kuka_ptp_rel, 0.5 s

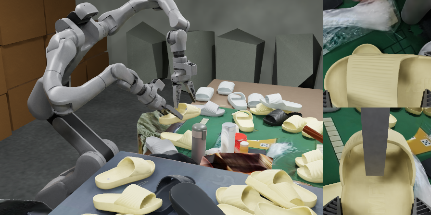R joints -28 -54 -33 -141 47 -65 7, 476 8 192, 46 57 -68, 87 -46 20, 88. L joints -78 26 137 -98 -154 48 28, 509 92 235, 17 -7 -98, -48 -88 -2, 114. Camera 1026 -1664 879, -32 88 -34, 94 34 0

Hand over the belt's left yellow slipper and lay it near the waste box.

R: GRIP(82.7)
L: PTP_REL {A1 2.03, A2 0.25, A3 -0.69, A4 0.49, A5 0.99, A6 -0.66, A7 0.37}
L: GRIP(97.8)
